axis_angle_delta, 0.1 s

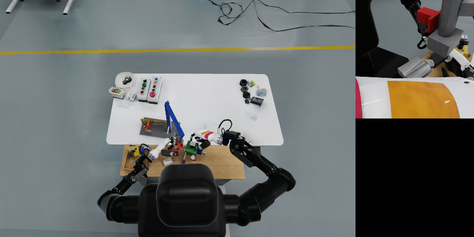R 316 -64 227, -48 77 -42, 85 53 -1, 20, tips -70 114 181, -80 164 200, -69 120 144, -87 119 134, -108 124 126. L 327 9 150, -25 -96 15, 97 -25 -1, 78, tips -1 122 175, -1 219 179, 17 144 132, 32 153 122, 53 161 116. Camera -15 8 1237, 44 1 -90, 1 -100 -1

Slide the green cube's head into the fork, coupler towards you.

right position: 0.0 0.0 0.0; rotation: 0.26 -0.83 0.49 0.1; gripper: 0.0; index: 0.0 -0.1 0.0
left position: 0.3 -1.2 -0.2; rotation: -0.70 0.19 -0.69 2.2; gripper: 8.2; thumb: 0.0 0.0 0.0; index: 0.0 0.0 0.0
